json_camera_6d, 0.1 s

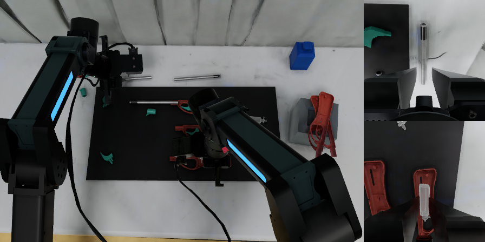R 81 87 843, 3 37 93, -1 93 -37, 13. L -160 -122 928, 35 8 93, -8 -99 11, 22. Camera 853, -2 -37 -93
{"right": {"position": [0.081, 0.087, 0.843], "rotation": [1.000, 0.003, -0.029, -0.013, 0.929, -0.370], "gripper": 0.013}, "left": {"position": [-0.160, -0.122, 0.928], "rotation": [-0.932, 0.114, 0.345, -0.080, -0.990, 0.112], "gripper": 0.022}}

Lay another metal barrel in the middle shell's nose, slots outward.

{"right": {"position": [0.082, 0.087, 0.843], "rotation": [0.999, 0.005, -0.034, -0.018, 0.930, -0.368], "gripper": 0.000}, "left": {"position": [-0.156, -0.120, 0.927], "rotation": [-0.927, 0.116, 0.357, -0.078, -0.990, 0.120], "gripper": 0.022}}
